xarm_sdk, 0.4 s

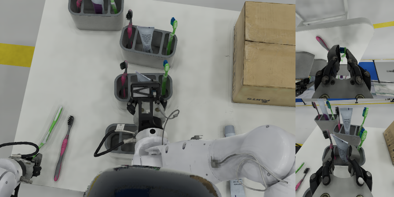R 486 44 154, 92 18 -35, 16 -98 -7, 42. L 278 317 33, 32 -11 -94, 19 98 -5, 15. Camera 143 -5 1283, 27 3 -96, 11 -99 0
right.set_servo_cartesian([486.2, 43.5, 153.9, -168.5, -69.3, -1.3])
right.set_gripper_position(326)
left.set_servo_cartesian([278.3, 317.1, 33.2, -177.0, 19.5, 170.2])
left.set_gripper_position(121)

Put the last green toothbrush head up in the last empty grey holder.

right.set_servo_cartesian([465.5, 43.5, 192.1, -168.1, -69.1, -1.8])
right.set_gripper_position(325)
left.set_servo_cartesian([309.7, 270.1, 101.3, -187.5, 26.7, 150.9])
left.set_gripper_position(0)
